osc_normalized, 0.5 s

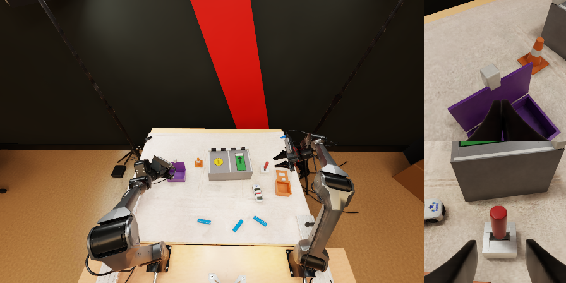R 428 -270 94, 5 79 -61, 100 -6 0, 40. L 388 295 112, 71 -42 -57, -51 -86 0, 0. Camera -68 43 876, 63 4 -77, 2 -100 -3

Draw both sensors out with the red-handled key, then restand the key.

[-0.001, 0.036, -0.038, 0.000, -0.001, 0.007, 0.21, 0.000, 0.000, 0.000, 0.000, 0.000, 0.000, 1.00]
